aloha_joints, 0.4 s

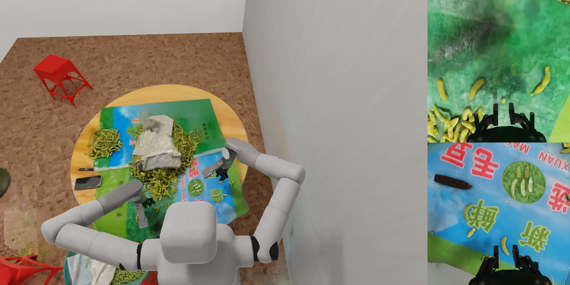R joints 101 32 -121 -85 34 9 61, 415 -114 103, -13 23 -96, 87 50 0, 24. L joints 71 108 -42 -117 25 -25 -57, 295 304 32, 1 -1 -100, -25 97 -1, 19. Camera -83 -47 1302, 52 -3 -85, -6 -100 0
[1.233, 1.888, -0.726, -2.048, 0.435, -0.430, -0.996, 0.27, 1.766, 0.554, -2.114, -1.488, 0.598, 0.148, 1.059, 0.35]

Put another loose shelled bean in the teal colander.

[1.254, 1.907, -0.722, -2.035, 0.446, -0.416, -0.976, 0.28, 1.766, 0.554, -2.114, -1.488, 0.598, 0.148, 1.059, 0.35]
